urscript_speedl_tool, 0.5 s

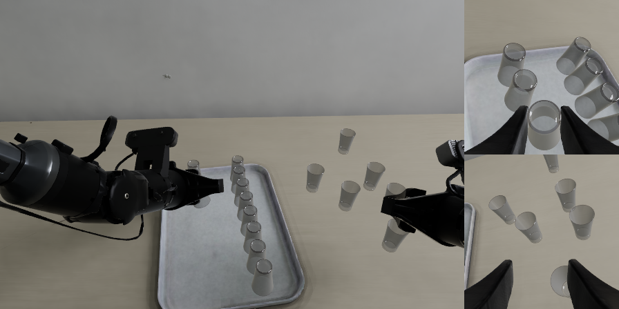R 248 350 309, -16 61 78, 96 28 -1, 45. L -76 386 397, 32 62 71, 94 -25 -21, 25. Camera 462, -1 63 78, 100 2 0

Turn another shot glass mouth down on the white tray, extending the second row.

speedl(in_tool([-0.014, 0.017, 0.009, -0.11, -0.03, -0.26]), a=5) # right
rq_move(139) # right
speedl(in_tool([-0.007, -0.003, 0.010, 0.09, -0.02, 0.30]), a=5) # left
rq_move(200) # left
